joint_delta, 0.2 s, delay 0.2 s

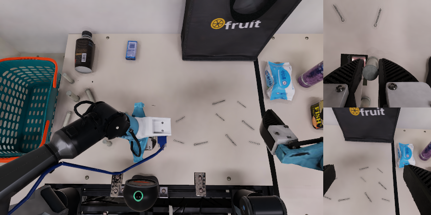R joints 1 40 -68 0 71 0, 199 -282 332, 77 2 -64, 4 -100 2, 96. L joints -46 91 -58 -19 49 55, 196 14 78, 0 -34 -94, -100 -2 1, 19. Camera 107 -24 691, 29 1 -96, 1 -100 -1

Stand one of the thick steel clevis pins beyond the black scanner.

L492519522483459520481
